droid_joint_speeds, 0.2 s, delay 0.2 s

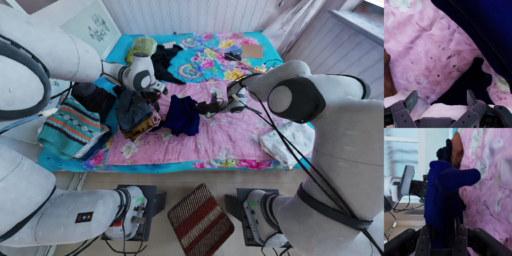R joints 6 50 4 -102 92 99 -66, 567 16 98, -5 100 -7, 6 -7 -100, 35. L joints 5 22 -13 -117 15 132 36, 568 298 104, -8 12 -99, -81 -58 0, 89. Camera 75 5 715, 48 3 -88, 3 -100 -2

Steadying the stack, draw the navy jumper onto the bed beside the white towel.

[0.05, -0.01, -0.02, 0.02, -0.04, 0.12, 0.16, 0.99, -0.04, 0.06, -0.02, 0.13, 0.00, -0.08, -0.04, 0.00]
